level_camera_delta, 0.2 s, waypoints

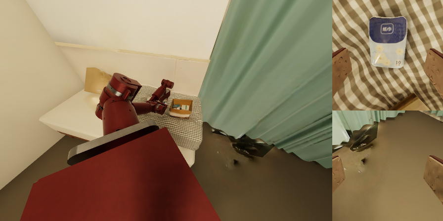R 711 639 -156, 70 60 38, 48 0 -88, 74. L -2 720 811, 4 98 19, 72 -16 68, 69. Base. Head 63 45. Camera 794, 2 73 68, 100 -2 0

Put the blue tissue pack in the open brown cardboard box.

R500500500 L500511502501501499497 B500500500
